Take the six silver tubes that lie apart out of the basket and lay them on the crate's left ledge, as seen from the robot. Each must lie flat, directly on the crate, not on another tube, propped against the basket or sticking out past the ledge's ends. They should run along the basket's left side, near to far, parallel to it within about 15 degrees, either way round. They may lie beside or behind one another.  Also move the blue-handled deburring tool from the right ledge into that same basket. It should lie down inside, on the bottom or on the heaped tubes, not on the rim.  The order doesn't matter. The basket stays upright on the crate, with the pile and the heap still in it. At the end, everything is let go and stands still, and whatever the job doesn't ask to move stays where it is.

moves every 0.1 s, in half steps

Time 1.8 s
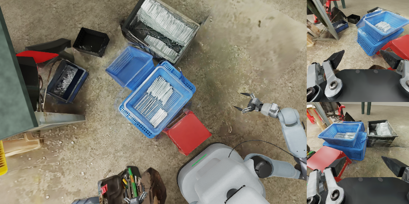C585 R646806273430563534546503589101e728770161 L472803137480558579596495528101e560771029

L505502514500502500460
L508504529498504502460
L520510568494514503460e444456495
L530516597492522503460e412440499
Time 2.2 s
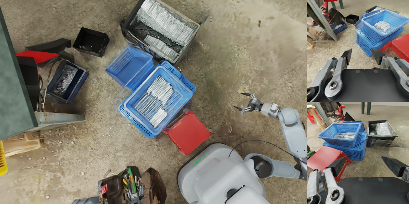C585 R646806273430563534546503589101e728770161 L474804147483559579597497523053e551767029

L543526612488530503462
L541528616488530505476
L540528620487530507491
L540526622487532507500e354448562
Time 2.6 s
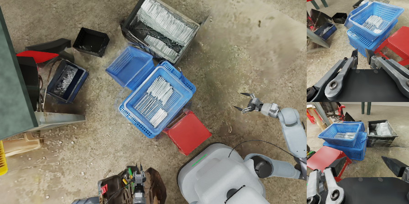C585 R646806273430563534546503589101e728770161 L481809171497566575600503501022e524760036

L538526622487532507500e353444582
L533532615485530507500
L533534615485528507500
L531536615485528507500
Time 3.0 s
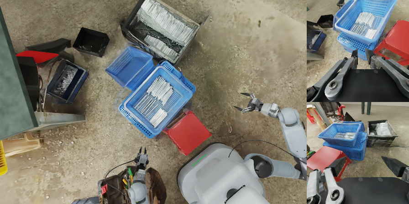C585 R646806273430563534546503589101e728770161 L488814196509573568597508478022e496751058

L529542613483528507500
L523544612481526508500
L521550612481526508500
L519554610481526508500
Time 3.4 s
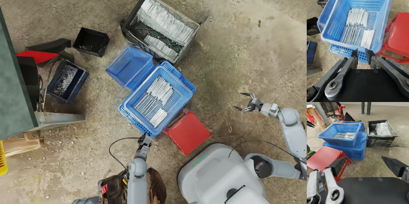C585 R646806273430563534546503589101e728770161 L494823219518582555590509457022e479746091

L513564605479526508500
L513566605479524508500e489460684
L507576603479522506500e509464681
L498578596479522508500
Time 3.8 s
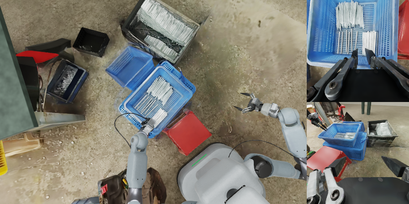C585 R646806273430563534546503589101e728770161 L500837241523589538579506439022e477741128

L493592586483518509500
L496604574485516507500
L492594544488508505500
L490574523494502503500e527528558
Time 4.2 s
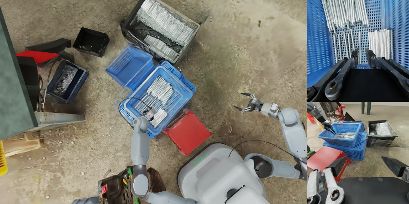C585 R646806273430563534546503589101e728770161 L500855254523593528572503430022e484746152

L489546507
L494526500
L496510500
L500506500
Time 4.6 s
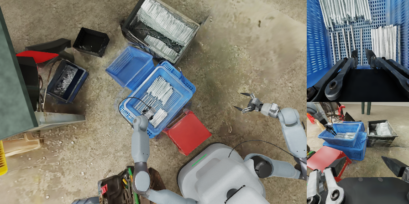C585 R646806273430563534546503589101e728770161 L499859254522594527572503431022e486748155

hold
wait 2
L506518504
L509534509
L510542505498498498500
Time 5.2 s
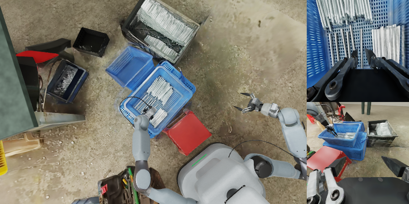C585 R646806273430563534546503589101e728770161 L500864255523594527572503431022e487751157

L502540502
L498528502
L498520500e507500513
L498514500e507494511
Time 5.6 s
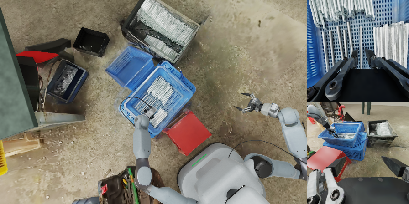C585 R646806273430563534546503589101e728770161 L501869255524593527573501431022e488753159

L494510500
L496502502
L496504502
L498502500500500502478
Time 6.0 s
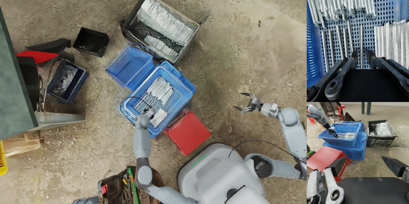C585 R646806273430563534546503589101e728770161 L501870256523594527573502431017e489753160

L498502500500500502478
L498502498500500500488
L500500500500500500492
L500500500500500500492
L500500498500500500492
L500494500
L500486500
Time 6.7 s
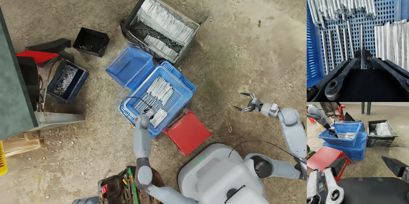C585 R646806273430563534546503589101e728770161 L501870256523594527572502431008e488752159

L502446500504494496492
L504410502509488493492
L502378498509470485492
L507364491508456477492
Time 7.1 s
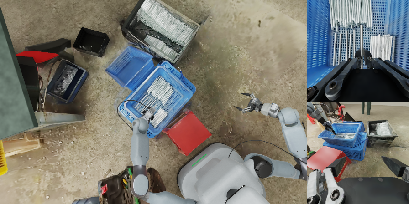C585 R646806273430563534546503589101e728770161 L501851255525590535584498445008e483746149

L498372478506450474492e468452407
L497388470504450472492e474456407
L485418459502454476492
L480436454502458478492
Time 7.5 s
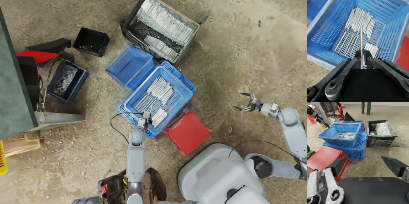C585 R646806273430563534546503589101e728770161 L499831248526584547596481480008e478739129

L474450446500458478492e491472417
L467458441500456478492e497466415
L450478424498452476492
L443494409496446474492
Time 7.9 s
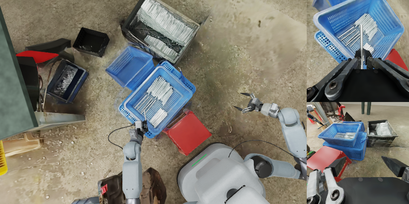C585 R646806273430563534546503589101e728770161 L491824236523580556592464515008e476737110

L442528405494442473492e508504398
L451552412494442471492e511506415
L472596431492448475492
L492620457496454480492
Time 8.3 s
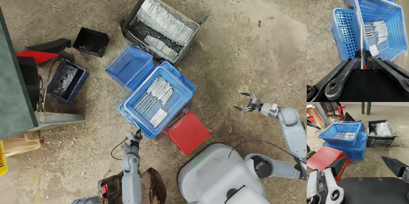C585 R646806273430563534546503589101e728770161 L482837223513578561570449550008e477740096

L522636478496466482492
L527638492495474486492
L531618509495484492492
L527600512497490494492
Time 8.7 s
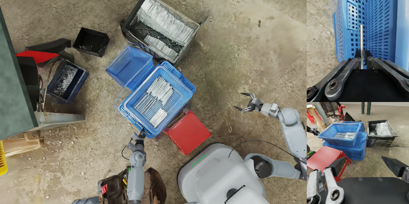C585 R646806273430563534546503589101e728770161 L487862223509579561555445563008e476748104

L519564514
L509540507
L503516506
L504508504
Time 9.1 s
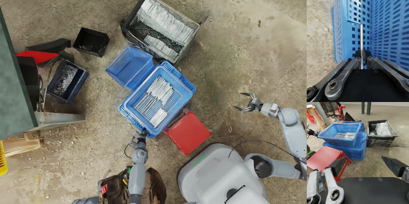C585 R646806273430563534546503589101e728770161 L489869224509579561554445564008e475752109

L502500504500498500514e499488514
L502496504500500500508e499486512
L500492502500502500505
L500496500
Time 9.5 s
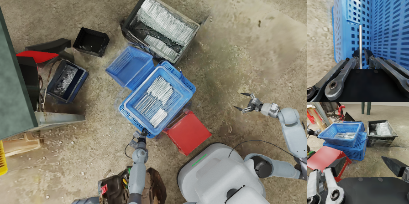C585 R646806273430563534546503589101e728770161 L489869225509579561554445564016e475750111

hold
hold
hold
hold
hold
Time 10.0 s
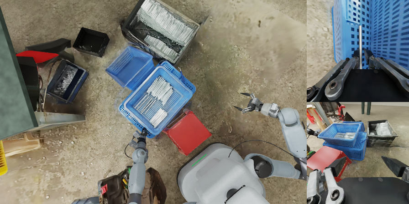C585 R646806273430563534546503589101e728770161 L489869225509579561554445564016e475750111

hold
hold
hold
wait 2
L498496498
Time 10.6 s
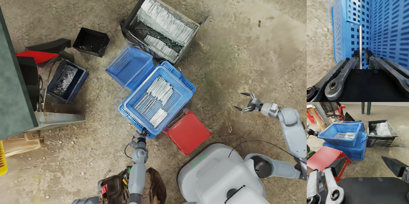C585 R646806273430563534546503589101e728770161 L489869225509579561553445564016e475750110

L496492496
L491466491500504502500
L485442485500508504500
L473406490501520512500
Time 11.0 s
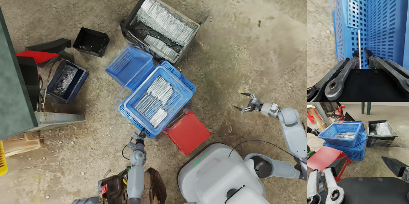C585 R646806273430563534546503589101e728770161 L486860222511580560558446561016e476746106

L472384494501534516500
L473372514500546522500
L478376526500552526500
L494396550502556528500
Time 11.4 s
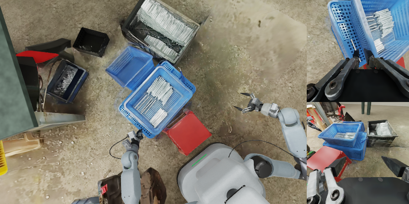C585 R646806273430563534546503589101e728770161 L482837223518583553584459536016e477735105

L507418563502558528500
L524454576500558528500e513432611
L529480587500556528500e523432634
L535520587496558530500
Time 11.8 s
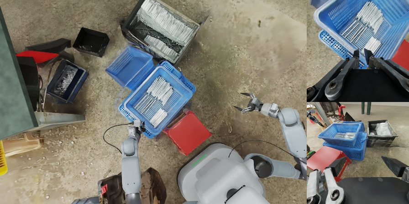C585 R646806273430563534546503589101e728770161 L488830238523587544597478495016e481725126

L535544591498558530500
L539570588498556526500
L537584583498552524500e554524645
L530600573498544522500e555542629
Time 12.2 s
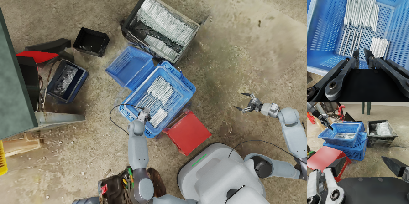C585 R646806273430563534546503589101e728770161 L495844255522591534589495456016e489727154

L525608564496540522500
L513594539497524514500
L508572525500512506500
L497544508e497546508
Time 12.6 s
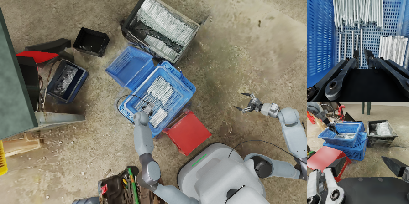C585 R646806273430563534546503589101e728770161 L497861262518594529581502442016e496738169

L504526502e492534497
L508508505
L504504502
hold
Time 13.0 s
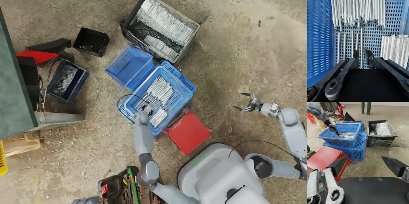C585 R646806273430563534546503589101e728770161 L497862263519594530581502442016e495741168

L502504500
L502502500
L504502500
L504502500
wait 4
L504512502
L505524506
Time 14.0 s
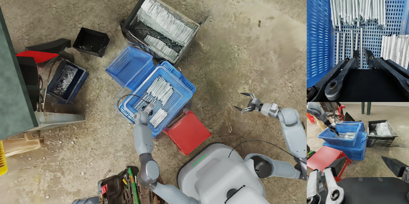C585 R646806273430563534546503589101e728770161 L498864263519594529581502442016e495743169

L503530506
L502530504
L498522502e496528496
L498516502e495524494
